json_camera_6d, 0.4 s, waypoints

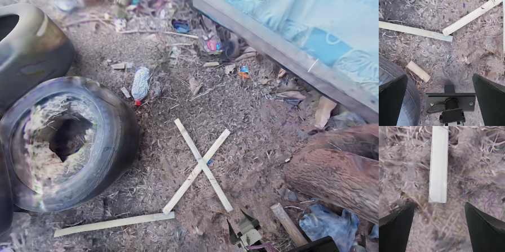R 189 375 563, -40 -55 74, 85 -53 6, 66. L -142 345 254, -12 -27 96, 94 -35 2, 87. Camera 719, -5 -21 -98
{"right": {"position": [0.189, 0.375, 0.563], "rotation": [-0.355, -0.648, -0.674, 0.846, -0.529, 0.063], "gripper": 0.066}, "left": {"position": [-0.142, 0.345, 0.254], "rotation": [-0.330, -0.898, -0.290, 0.937, -0.350, 0.019], "gripper": 0.087}}

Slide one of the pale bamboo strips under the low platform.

{"right": {"position": [0.192, 0.378, 0.573], "rotation": [-0.336, -0.635, -0.695, 0.855, -0.515, 0.057], "gripper": 0.066}, "left": {"position": [-0.142, 0.345, 0.254], "rotation": [-0.330, -0.898, -0.290, 0.937, -0.350, 0.019], "gripper": 0.087}}
